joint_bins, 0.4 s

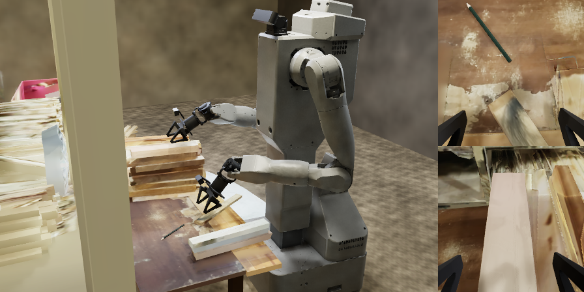R joints 15 -29 8 130 -46 -45 -38, 497 -245 292, 85 -3 -53, -4 -100 0, 84. L joints -13 13 -31 -108 37 40 -46, 440 57 76, 65 1 -76, 1 -100 0, 88. Camera 946 1710 979, -31 -89 -34, -94 33 0

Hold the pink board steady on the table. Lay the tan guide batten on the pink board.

128 126 128 127 127 131 128 241 128 131 126 132 127 124 133 255
